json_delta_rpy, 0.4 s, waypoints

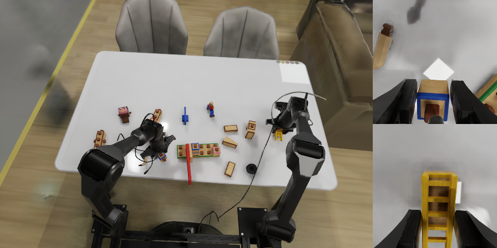R 438 -387 31, 0 -1 -100, -8 -100 1, 30. L 279 155 44, 1 -2 -100, 62 -78 2, 32. Camera -101 13 960, 51 4 -86, 7 -100 0

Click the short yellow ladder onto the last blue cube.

{"right": {"position": {"x": 25.1, "y": 3.2, "z": 43.5}, "rotation": {"roll": -8.6, "pitch": -7.8, "yaw": 12.3}, "grip": 0.00}, "left": {"position": {"x": 23.5, "y": -0.6, "z": 65.2}, "rotation": {"roll": -10.7, "pitch": -4.3, "yaw": 3.4}, "grip": 0.00}}
